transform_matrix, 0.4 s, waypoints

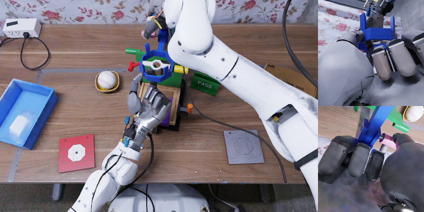R 678 14 307, -5 30 -95, -93 34 16, 15, tips -43 -148 232, -42 -173 232, -19 -143 134, -1 -140 129, 18 -149 122. L 546 30 304, 43 10 90, 41 -91 -10, 2, tips -51 159 219, -52 169 221, -29 149 127, -8 150 123, 8 157 114. Camera 149 -4 863, 46 -1 -89, -4 -100 -1
right matrix: -0.376 -0.925 -0.051 0.678 -0.888 0.344 0.305 0.014 -0.264 0.160 -0.951 0.307; gripper: 0.015; thumb: -0.043 -0.148 0.232; index: -0.042 -0.173 0.232; middle: -0.019 -0.143 0.134; ring: -0.001 -0.140 0.129; little: 0.018 -0.149 0.122
left matrix: -0.804 0.411 0.429 0.546 -0.411 -0.906 0.098 0.030 0.429 -0.097 0.898 0.304; gripper: 0.002; thumb: -0.051 0.159 0.219; index: -0.052 0.169 0.221; middle: -0.029 0.149 0.127; ring: -0.008 0.150 0.123; little: 0.008 0.157 0.114

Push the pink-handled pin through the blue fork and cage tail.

right matrix: -0.376 -0.925 -0.051 0.675 -0.889 0.344 0.303 0.001 -0.262 0.160 -0.952 0.306; gripper: 0.000
left matrix: -0.799 0.411 0.439 0.547 -0.412 -0.906 0.097 0.031 0.437 -0.104 0.893 0.304; gripper: 0.000
